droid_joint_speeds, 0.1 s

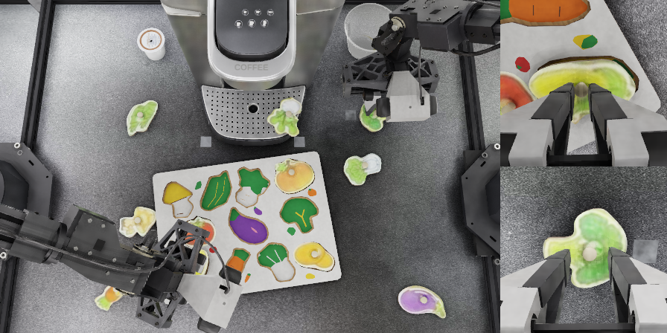R joints -43 10 33 12 59 -143, 168 -222 22, -26 -3 -96, -5 100 -2, 28. L joints -21 9 31 5 39 -2, -122 105 32, 0 -19 -98, -92 38 -7, 10. Camera -138 -1 792, 25 1 -97, 0 -100 -1

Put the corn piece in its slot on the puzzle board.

[0.00, 0.00, 0.01, 0.01, -0.01, -0.01, 0.60, 0.00, -0.01, 0.01, 0.00, 0.01, 0.00, 1.00]
